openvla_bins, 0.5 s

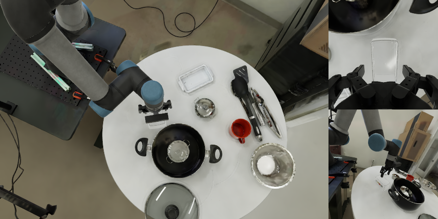R -40 3 1091, 0 22 98, -99 16 -4, 85. Camera 1179, 0 -23 -97

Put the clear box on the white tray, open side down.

128 129 139 127 129 128 254
